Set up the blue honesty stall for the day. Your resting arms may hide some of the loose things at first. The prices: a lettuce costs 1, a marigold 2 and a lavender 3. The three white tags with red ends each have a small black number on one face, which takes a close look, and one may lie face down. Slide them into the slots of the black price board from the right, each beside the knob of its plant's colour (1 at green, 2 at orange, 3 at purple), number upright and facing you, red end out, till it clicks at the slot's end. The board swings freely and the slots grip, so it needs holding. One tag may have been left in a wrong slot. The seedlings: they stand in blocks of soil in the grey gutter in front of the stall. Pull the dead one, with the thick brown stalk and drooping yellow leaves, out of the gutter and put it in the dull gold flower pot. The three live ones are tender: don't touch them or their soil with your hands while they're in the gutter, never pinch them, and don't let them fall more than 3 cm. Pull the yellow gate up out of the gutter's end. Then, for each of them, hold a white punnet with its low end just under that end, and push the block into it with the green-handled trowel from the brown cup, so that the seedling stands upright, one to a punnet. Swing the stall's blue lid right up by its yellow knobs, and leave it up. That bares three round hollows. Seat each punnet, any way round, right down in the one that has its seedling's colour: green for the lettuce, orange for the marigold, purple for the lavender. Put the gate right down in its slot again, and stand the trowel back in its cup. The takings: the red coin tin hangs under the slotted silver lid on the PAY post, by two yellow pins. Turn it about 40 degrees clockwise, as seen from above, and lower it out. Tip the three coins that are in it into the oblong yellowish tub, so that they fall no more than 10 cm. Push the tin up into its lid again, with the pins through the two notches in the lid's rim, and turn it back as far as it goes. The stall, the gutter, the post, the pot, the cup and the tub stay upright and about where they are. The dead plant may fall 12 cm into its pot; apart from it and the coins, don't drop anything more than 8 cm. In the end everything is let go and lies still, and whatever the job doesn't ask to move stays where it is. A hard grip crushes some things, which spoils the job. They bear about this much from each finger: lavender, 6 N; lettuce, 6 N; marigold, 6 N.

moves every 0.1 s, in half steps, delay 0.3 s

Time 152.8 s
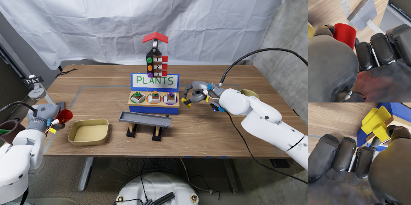C547 R535626368458590507482500402019e608582247 L393631342464588531459456580044e381552229

R468478448507500540490 L530502478487518533490
R468480448507500540490 L523502484491514535490e507530491
R468484448505500538490 L519508488493512537490e514548477
R468482450503500538490 L508512493497506536490
R466478450505500540490 L504508500501506538490
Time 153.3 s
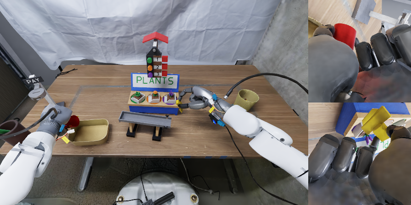C547 R526619356430570513483501401019e606585233 L402630337444578528487458590044e380551233

R466480450505500540490 L504508502501506538490
R464482451505500540490 L504510502501504538490
R464486453505500538490 L506508502503504538490e529550486
R467490456503500534490 L506506502503506536490e527542486
R478496472502500522490 L502506498500502522490
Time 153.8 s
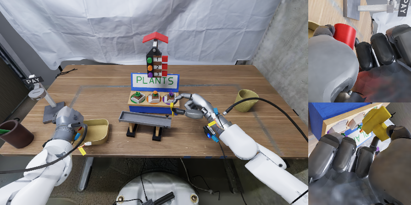C547 R517612345410542516483501401019e599589224 L404630337423554533509457590044e385562229

R489516485501500510490 L502504498502502520490
R498528494 L506496500504504522490
R498530496498500504490 L506502498504502520490
R498520498 L502502498503502516490
R498512500 L504500498504504520490
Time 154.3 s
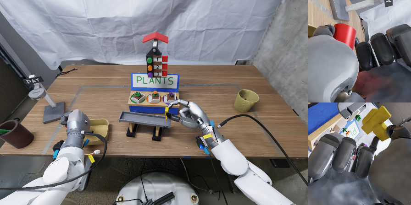C547 R513613339405526516483500401019e593592221 L407630338414533539523458588044e389570228

L508498497504504528490
L508500497502504524490
L508502497502504524490
L508496499504504528490
L508502497504504524490
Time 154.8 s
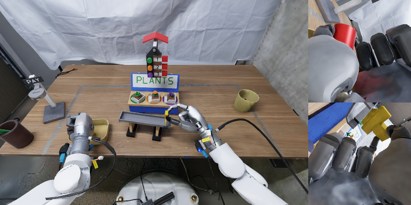C547 R513616338404525516483499401019e592593222 L409629338411515543535461585044e392574227

L502502498501502512490
L496504498
hold
hold
hold
